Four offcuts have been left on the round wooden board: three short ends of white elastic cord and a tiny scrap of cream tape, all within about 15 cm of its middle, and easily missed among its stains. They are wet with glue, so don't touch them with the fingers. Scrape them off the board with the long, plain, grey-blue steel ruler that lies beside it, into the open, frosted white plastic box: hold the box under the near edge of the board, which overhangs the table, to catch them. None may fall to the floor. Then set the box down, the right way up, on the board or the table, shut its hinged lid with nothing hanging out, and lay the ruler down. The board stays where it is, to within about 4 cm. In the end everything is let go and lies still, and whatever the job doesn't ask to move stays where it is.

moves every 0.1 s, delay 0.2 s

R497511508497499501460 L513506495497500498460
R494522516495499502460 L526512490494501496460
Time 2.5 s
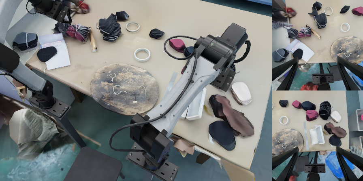C558 R558641352521589541586503449098 L419642433522589540587501451098

R492530522493498503469 L535516486492500495460
R496521515495501502488 L525511491495498495471
R497521515495501502494 L526511492494497495484
R496522519495501501500 L530513490493497494500
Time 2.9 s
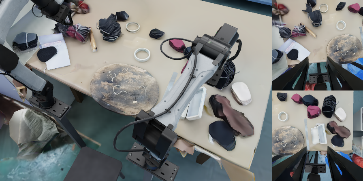C558 R556648356517592536588503453050 L426646430525591534585496448040

R493529523493500502500 L538516487491498493500
R496522516495501501500 L527513491493497495500
R496521516495502501500 L528512490492497494500
R495522519495501501500 L532513488492498493500
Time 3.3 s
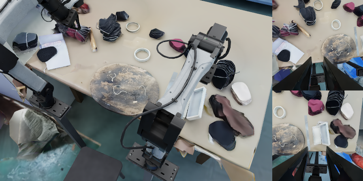C558 R554657362513595529589502454047 L436650426528592528585490448031

R493530523493500502500 L539517484490499492500
R496523516495501502500 L528513488491499494500
R496521516495501501500 L529512487491498494500
R495522520496501501500 L533512486491499493500
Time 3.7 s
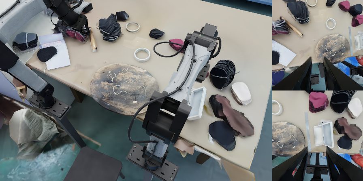C558 R551665368510597522590501456047 L445655423532592522584482449031

R492529525494500502500 L540516482489500492500
R495522517495500501500 L528513487491499495500
R495520517496500501500 L528513486490498495500
R495521521496500501500 L533513485491499494500
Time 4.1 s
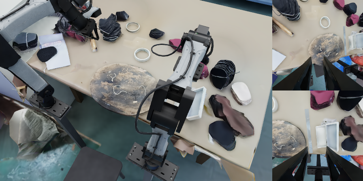C558 R549674373507599515590500457047 L455659419537592515583475450031

R492528526494500502500 L540517482489500493500
R495518522497500501500 L528514485490499495500
R497514524499500500500 L527513485490499495500
R497513528499500500500 L532513485490499494500
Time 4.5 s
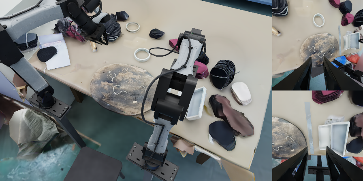C558 R546684377502600505591500459047 L465664415542590509581467452031

R495522532497499501500 L539517481488500493500
R496516524 L527514484490500496500
R496517522500500500500 L526513483489500496500
R497517525502500499500 L532512484490500494500
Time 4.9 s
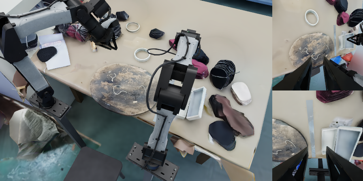C558 R545691382500600500592500460047 L474668412546589504579460454031

R495525527500500500500 L539517480488500494500
R496519520 L526515483489500497500
R498521518 L526514483489500497500
R499523520504501499500 L531513483490500495500
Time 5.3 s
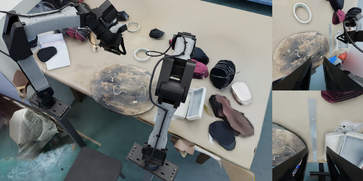C558 R543701387498600494592499461047 L485673407551586496577452458031

R498532518503501499500 L538516480488501494500
R496527509 L526513482490501496500
R495517502 L525513483489500496500
R497505502 L531512482489500495500
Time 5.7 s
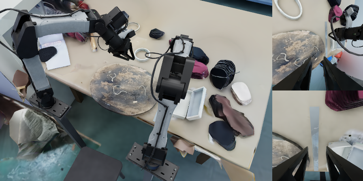C558 R544709393500600498592500461047 L495677403555583489574446461031

R498502503 L534516480488501495500
R498502503 L526514483489501497500
R498502503 L523507486491501497500
R498502502 L522503488492501496500
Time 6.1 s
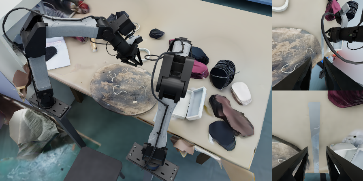C558 R543711392499600496592499461047 L504683399558579482572440466031

R499501501 L524501488493501495500
L523498490494501495500
L520495491495501495500
L519494493496501495500
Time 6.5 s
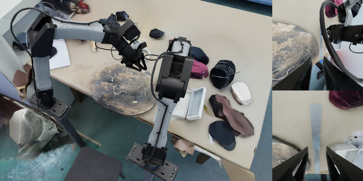C558 R543711393499600497592499460047 L509687396559577478571437470031

L518494494496501495500
L517494494496502495500
L517494494497502496500
L517493493497502496500
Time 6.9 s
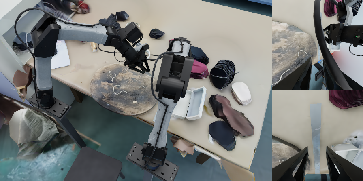C558 R543711393499600497592499460047 L512689395561576475570435472031

L515492494498502496500
L512491496498501496500
L510491498498501496500
L510491498498501496500
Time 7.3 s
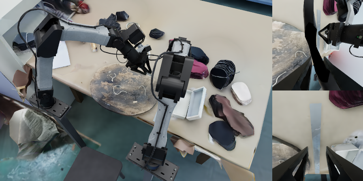C558 R543711393499600497592499460047 L514690393561575474570434473031

L509491497498501496500
L509491498499501497500
L507493498499501498500
L504495498
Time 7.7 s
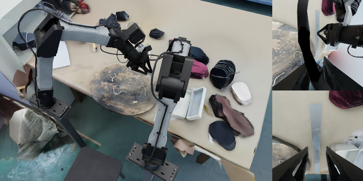C558 R543711393499600497592499460047 L515689393562574473569433473031

L501499498
hold
hold
hold
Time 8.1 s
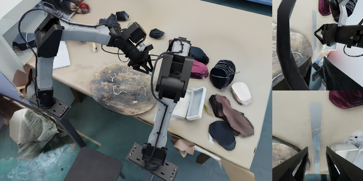C558 R543711393499600497592499460047 L516687393563572472567431473031

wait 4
R499503500
R498506499
R497508498
R497508495
R497509495
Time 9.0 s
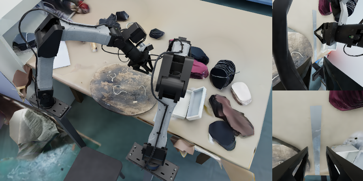C558 R543712394500600498592499460047 L516687393563573472568431473031

R497510496
R496511495
R497508495
R498508496
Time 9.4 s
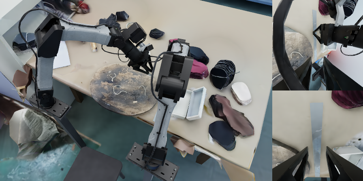C558 R542714393500600498592499461047 L516687393563573472568431473031

R498509497
R498510497
R498511495
R499511496
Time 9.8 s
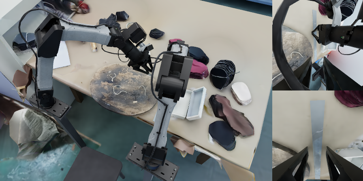C558 R542716393500600498592499461047 L516687393563573472568431473031

R499509496
R500500500500500500500
hold
R500499500
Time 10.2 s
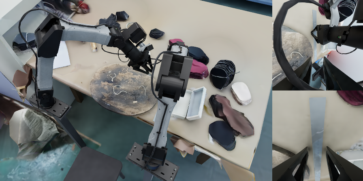C558 R542718393500600498592499461047 L516687393563573472568431473031

R500498500
hold
R500499500500500500491
R500500500500500500491
R500500500500500500467
R500500500500500500471
R500500500500500500486
R500500500500500500486
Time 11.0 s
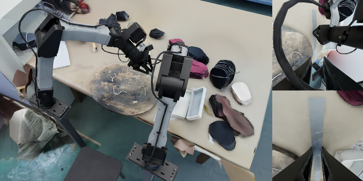C558 R542718393500600498592499461024 L516687393563573472568431473031

R500500500500500500486
R499488500503500507490
R498475501506500514490
R493469504509500520490
R491464509513500523490
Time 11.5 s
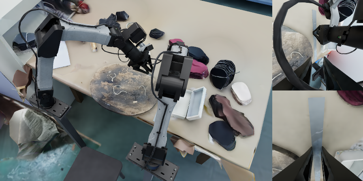C558 R541717393498600498592501461024 L516687393563573472568431473031

R487462515516500524490
R485460517517499524490
R484459518518499525490
R484459517518499525490
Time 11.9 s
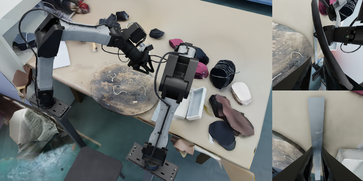C558 R539714392477597502589522459024 L516687393563573472568431473031

R484459517518500525490
R485459516518500525490
R485459516518500526490
R485459515518500526490
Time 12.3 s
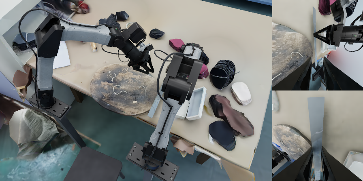C558 R535709395456589513580546462024 L516687393563573472568431473031

R489466513515500519490
R493474511511500513490
R497479508508500508490
R500483507507500505490
